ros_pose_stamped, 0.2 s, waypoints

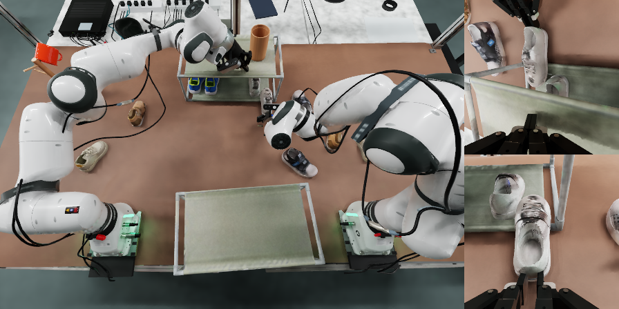R 503 -157 30, 73 -2 -68, -2 -100 0, 15. L 641 -42 204, 11 -51 -85, 6 86 -51, 0. Camera -50 18 932, 35 1 -94, -1 -100 -1
right_pose: {position: {x: 0.5029, y: -0.1572, z: 0.0299}, orientation: {x: 0.916, y: -0.010, z: 0.400, w: 0.007}}
right_gripper: {position: 0.0155}
left_pose: {position: {x: 0.6411, y: -0.0418, z: 0.2038}, orientation: {x: 0.013, y: 0.962, z: -0.264, w: 0.062}}
left_gripper: {position: 0.0000}

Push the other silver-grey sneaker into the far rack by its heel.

right_pose: {position: {x: 0.5061, y: -0.1552, z: 0.0266}, orientation: {x: 0.917, y: -0.009, z: 0.399, w: 0.008}}
right_gripper: {position: 0.0156}
left_pose: {position: {x: 0.6400, y: -0.0418, z: 0.1939}, orientation: {x: 0.015, y: 0.964, z: -0.260, w: 0.059}}
